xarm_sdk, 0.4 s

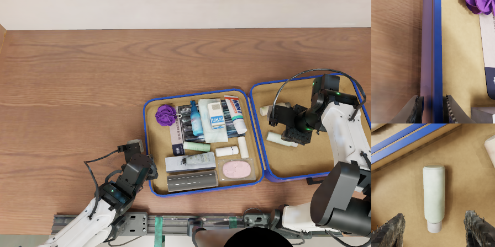R 284 -287 114, 7 17 -98, 95 -31 1, 51. L 206 160 44, 64 -16 -75, 13 -94 31, 15. Camera 18 16 914, 34 2 -94, 1 -100 -2
right.set_servo_cartesian([284.2, -286.8, 114.3, 179.3, -10.2, 71.8])
right.set_gripper_position(463)
left.set_servo_cartesian([205.8, 159.8, 43.8, 157.8, -35.7, 21.3])
left.set_gripper_position(132)

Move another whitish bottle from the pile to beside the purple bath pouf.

right.set_servo_cartesian([282.8, -296.5, 110.9, 180.2, -11.6, 71.5])
left.set_servo_cartesian([205.7, 159.8, 43.5, 157.7, -35.6, 21.4])
left.set_gripper_position(68)
